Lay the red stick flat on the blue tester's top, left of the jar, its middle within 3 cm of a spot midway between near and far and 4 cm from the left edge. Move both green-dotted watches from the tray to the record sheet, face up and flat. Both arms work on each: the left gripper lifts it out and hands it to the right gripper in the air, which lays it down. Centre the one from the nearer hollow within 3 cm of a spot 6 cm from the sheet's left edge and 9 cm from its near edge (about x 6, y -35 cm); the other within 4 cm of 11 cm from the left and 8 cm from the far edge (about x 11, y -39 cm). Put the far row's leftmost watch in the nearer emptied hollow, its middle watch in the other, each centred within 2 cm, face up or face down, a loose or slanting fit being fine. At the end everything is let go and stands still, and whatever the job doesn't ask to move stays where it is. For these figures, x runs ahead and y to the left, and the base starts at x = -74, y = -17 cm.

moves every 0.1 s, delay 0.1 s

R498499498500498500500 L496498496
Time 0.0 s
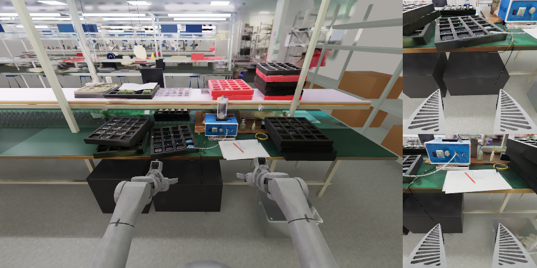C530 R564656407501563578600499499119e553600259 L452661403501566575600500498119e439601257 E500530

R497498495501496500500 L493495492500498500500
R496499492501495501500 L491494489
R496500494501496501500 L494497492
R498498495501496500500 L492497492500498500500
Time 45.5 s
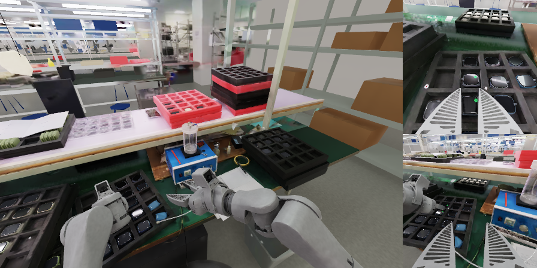C530 R476622355433547557565500576069e578603241 L404656362456571555578500563034e445604234 E500530

L499505500
L500503500
hold
L500501498500500500496
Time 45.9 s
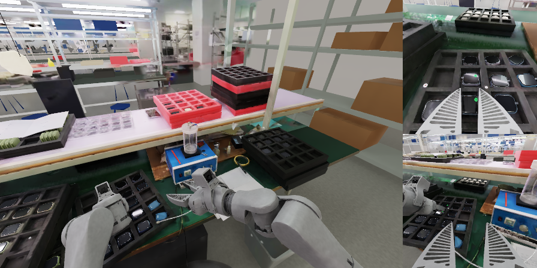C530 R476622355433547557565500576069e578603241 L404657362456571555578500563034e445604233 E500530

L501502497
L502501497
L502501497
L503501496
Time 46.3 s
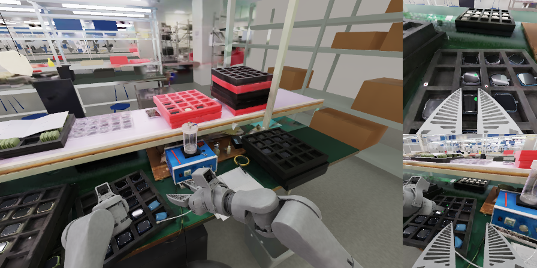C530 R476622355433547557565500576069e578603241 L404657362456571555578500563031e445604233 E500530

L503501496
L502501497
L501501498
L500499499
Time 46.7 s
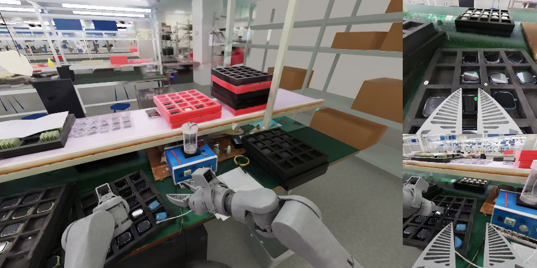C530 R476622355433547557565500576069e578603241 L405657361456571555578500563031e445604232 E500530

L499496500
L499491501
L499486501
L499488501
L500491502500502500512
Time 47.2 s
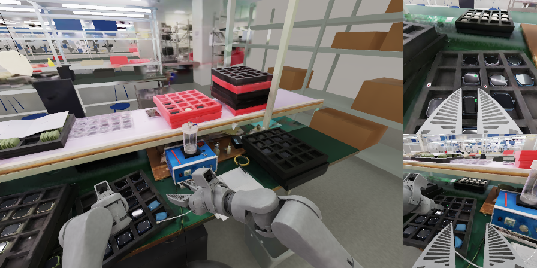C530 R476622355433547557565500576069e578603241 L404653361456571555578500563031e445604233 E500530

L500492502500504500512
L500493503500508500508
L500496503500511500500
L499498503499514500500
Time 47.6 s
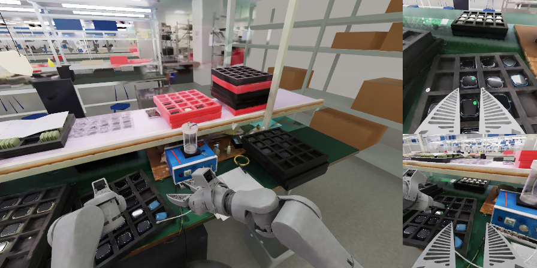C530 R476622355433547557565500576069e578603241 L405651362462571560584499554042e439603231 E500530

L499497503499517500500
L499496503500519501500e444483484
L499497502500520502500e438476483
L495498502499520502500
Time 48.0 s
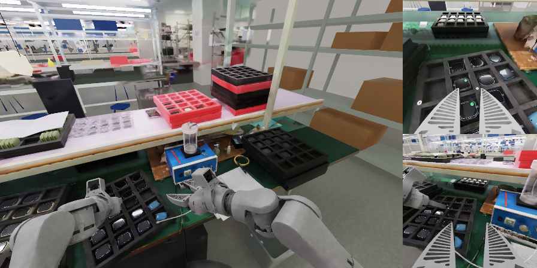C530 R476622355433547557565500576069e578603241 L406649364479571568595499531042e422597227 E500530

L496497503499520501500
L497496503500519501500
L497497503500519502500e447455495
L497498503498520502500e450453503
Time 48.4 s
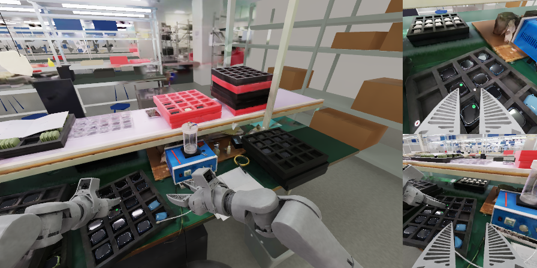C530 R476622355433547557565500576069e578603241 L407648365499571571600499503042e401584225 E500530

L495498503497520502500
L495498504494518503500
L494499505491517505500
L494498506490516505500
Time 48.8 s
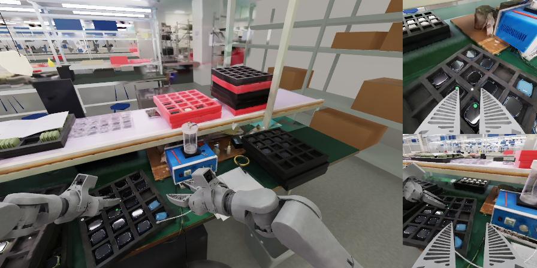C530 R476622355433547557565500576069e578603241 L407649366515577563597500476042e386567232 E500530

L492496507490516505500
L492495508490516506500
L490492511491516506500
L490489513492516505500
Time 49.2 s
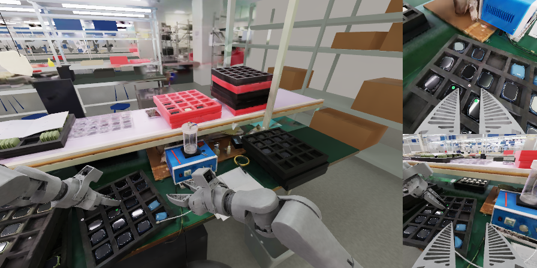C530 R476622355433547557565500576069e578603241 L407651365524587544589499454042e379552249 E500530

L489486515493515505500
L491484513494512507500
L495483511495510509500
L500487503493509509500e504498527
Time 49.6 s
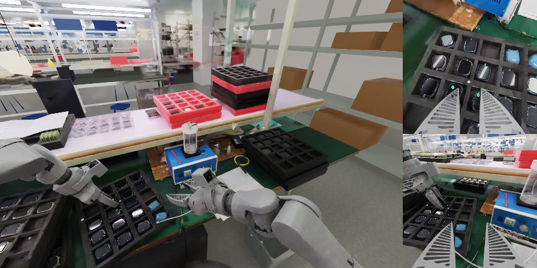C530 R476622355433547557565500576069e578603241 L405652364522594527578500438042e379542265 E500530

L503488502493508508500e505501525
L507491501495506506500
L506492502496506506500
L505495498495506506500
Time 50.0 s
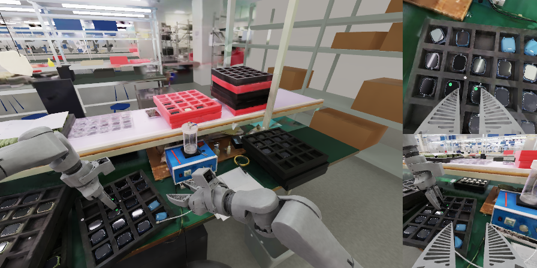C530 R476622355433547557565500576069e578603241 L406652361513598514571501429042e381541274 E500530

L506493500495505505500
L504493502497504504500
L504493503497503504500
L503497499496503504500
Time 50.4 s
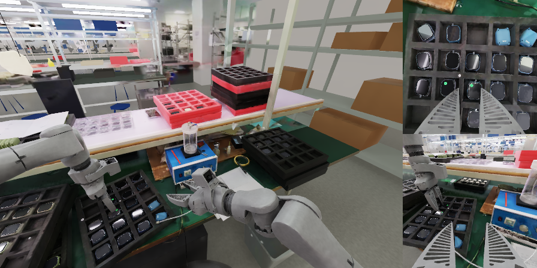C530 R476622355433547557565500576069e578603241 L407652358506600506566501425042e383540280 E500530

L504495501497503503500
L502496502498503503500e503489512
L502497502499502502500e502489511
L499493507500501502500
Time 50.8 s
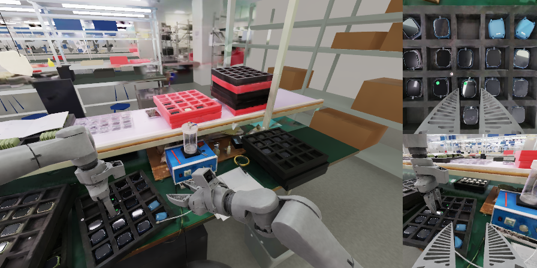C530 R476622355433547557565500576069e578603241 L408652357502600501562500422042e384539285 E500530

L500498502499501502500
L501500501
L501501501
L500503501e502492506
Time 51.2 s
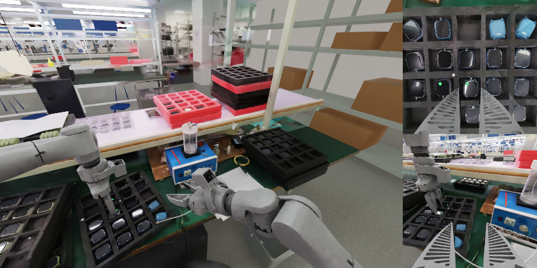C530 R476622355433547557565500576069e578603241 L408652357500600500561500421042e385537287 E500530

L500505501500500501500e502492507
L497497509
L500500505
L501504502
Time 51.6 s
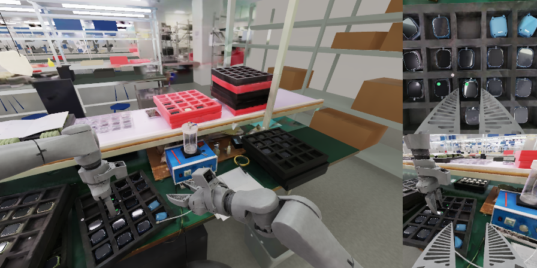C530 R476622355433547557565500576069e578603241 L408654357499600500561501421042e385536288 E500530

L502503501
L502501501
hold
hold
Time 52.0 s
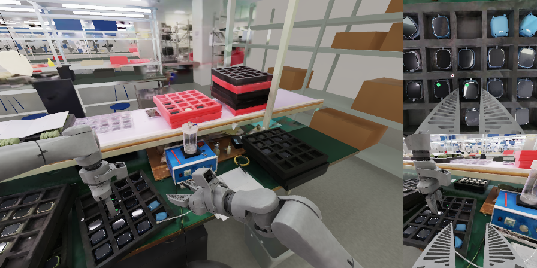C530 R476622355433547557565500576069e578603241 L408655357499600500561500421042e386537288 E500530

hold
L500503500500498499494
L499507499500497500494
L499509498
L500507498
L499505499
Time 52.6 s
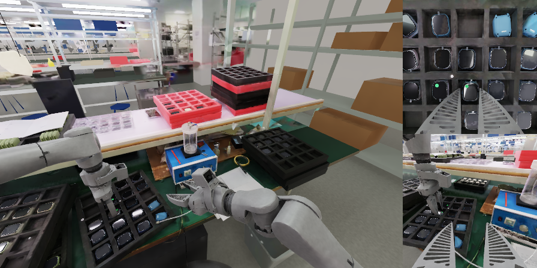C530 R476622355433547557565500576069e578603241 L408658357499600500563500422036e386538288 E500530

L499505499
L500504500
L501504500
L500502501
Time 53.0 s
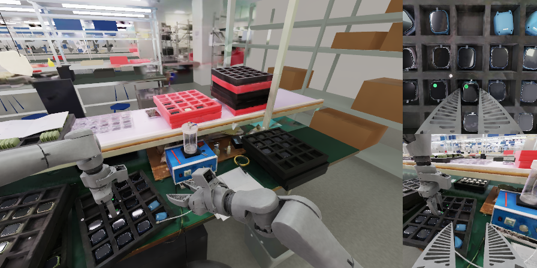C530 R476622355433547557565500576069e578603241 L408659356499600500563500423036e386538289 E500530

L500502501e501496503
Le500496503
hold
hold
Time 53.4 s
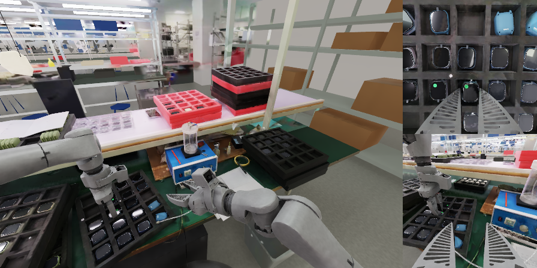C530 R476622355433546557565500576069e578603241 L408659357500600500564500423036e386538289 E500530

hold
L500501500500500500495
L500500500500500500495
L500500500500500500494
L500501500500500500495
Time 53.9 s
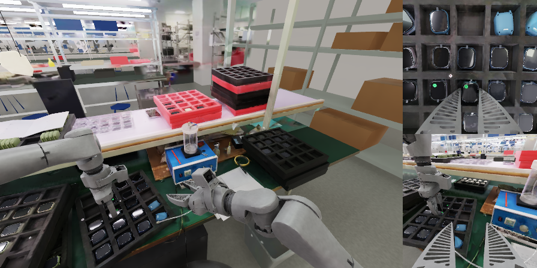C530 R476622355433546557565500576069e578603241 L408659357500600500564500423035e386538289 E500530

L500501501500500500495
L500501501500500500507
hold
hold
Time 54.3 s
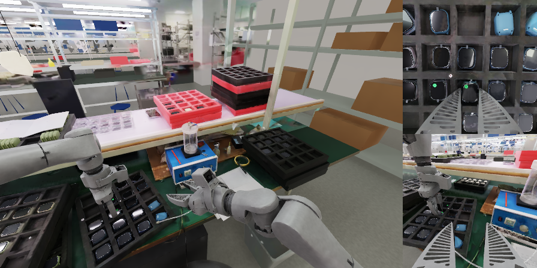C530 R476622355433546557565500576069e578603241 L408659357500600500564500423035e386538289 E500530

L500499500
L500498500
L500496501
L499495501
L499491500
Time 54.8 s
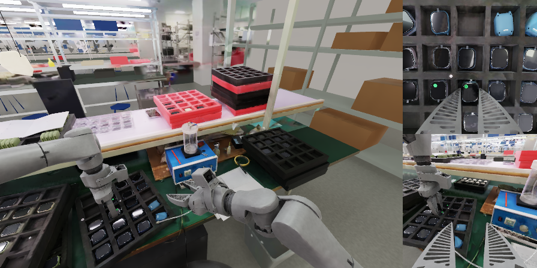C530 R476622355433546557565500576069e578603241 L408658357500600500564500423034e386537289 E500530

L499488500
L498484500
L498482500
L498488501
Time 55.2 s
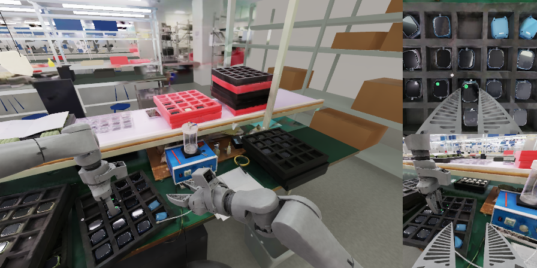C530 R476622355433546557565500576069e578603241 L408653357500600500563500423034e386535289 E500530

L498495501
hold
hold
hold
hold
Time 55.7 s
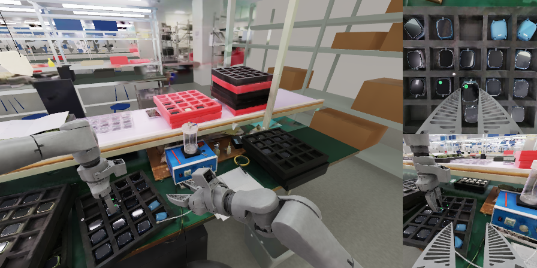C530 R476622355433546557565500576069e578603241 L408652357500600500564500423034e385533288 E500530

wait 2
R499500501 L501490500
R498500501 L501479500
L507474503
L513475504
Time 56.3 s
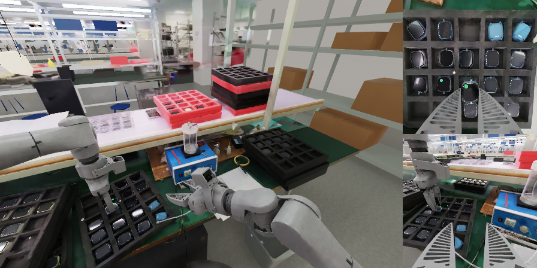C530 R476621355432546557565500576069e578603241 L409645356500600499564500423034e385531289 E500530

L525481504
L534486505e512464524
L544485508e520447533
L550473521504500501500e529439538
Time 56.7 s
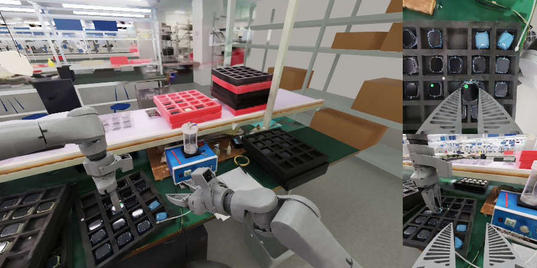C530 R476621355432546557565500576069e578603242 L420644353501600496563496423034e389524294 E500530

L558467524505499502500e536443540
L565466524505499502500e542450540
L569468523504499502500e547459540
L571471523503498502500e550468538
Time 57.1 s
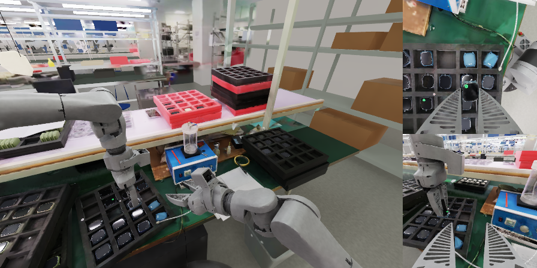C530 R476621355432546557565500576069e578603242 L436638355501600497564497423034e397512304 E500530

L564479525503494502500e551478535
L555488525503490501500e549484529
L540494524502490501500
L529496522502491500500
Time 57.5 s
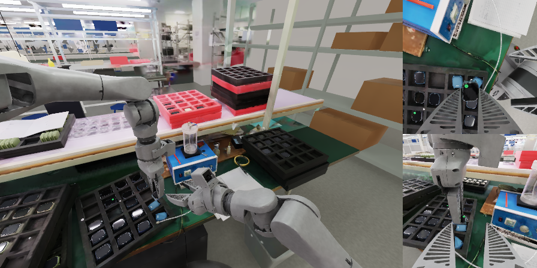C530 R476621355433546557565500576069e578603242 L460632362500600498573499432033e415504316 E500530

L516499513502495500500
L506500507e509494503
L502500503e505495501
L505497503
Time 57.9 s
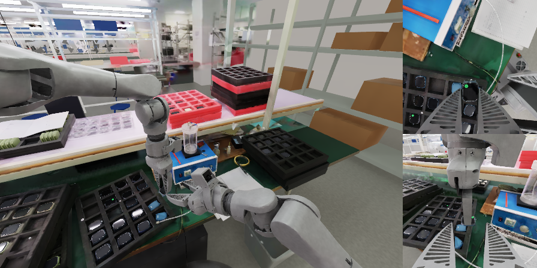C530 R476621355433546557565500576069e578603242 L463632365499600500576501435033e421502318 E500530

L504499502
L504500501
L503500501
hold
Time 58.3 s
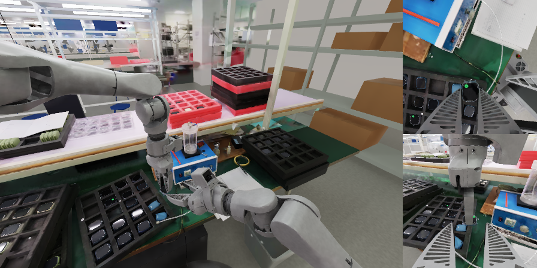C530 R476621355433546557565500576069e578603242 L464631365500600500576500435033e422501318 E500530

hold
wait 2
R494505506
R488509511
R483510517
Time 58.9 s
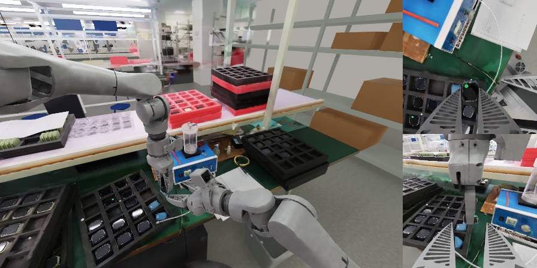C530 R474624356433547557565500576069e576603243 L464631365500600500576500435033e422501318 E500530

R480511519
R482509517
R486506515
R489504512
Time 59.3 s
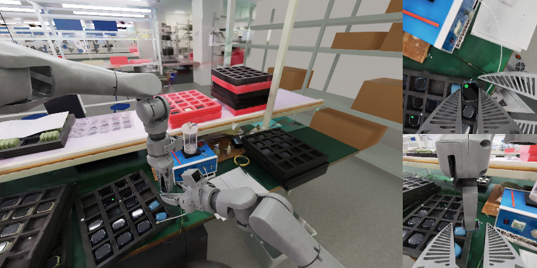C530 R468629362433547557565500576069e572604247 L465631365500600500576500435033e422501318 E500530

R490503510
R490503509
R490503509
R494500507
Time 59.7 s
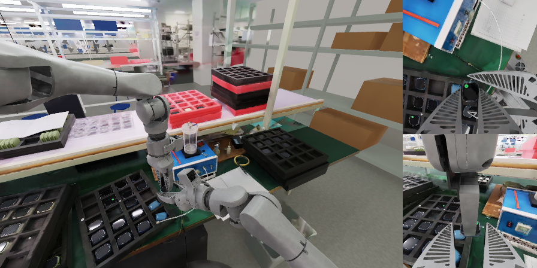C530 R463632365433547557565500576069e569604250 L464631365500600500576500435033e422501318 E500530

R498497504
R499497501500500500495
R499498501500500500495
R499498501500500501494
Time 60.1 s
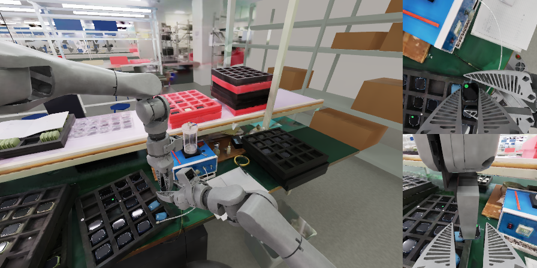C530 R463632366433547557565500576066e568604251 L464631365500600500576500435033e422501318 E500530

R500499500500500501494
R500500500500500500494
R500501499500500500494
R500501499500500500494
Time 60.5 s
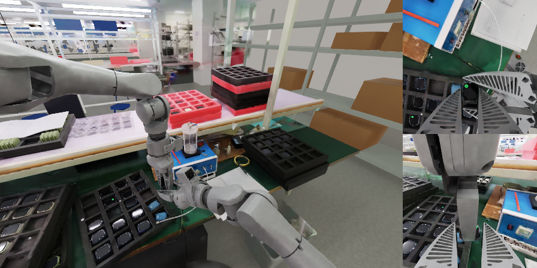C530 R463631366433547557565500576055e568604252 L464631365500600500576500435033e422501318 E500530

R500501500500500500494
R500500500500500500494
R500500500500500500494
R500500500500500500494
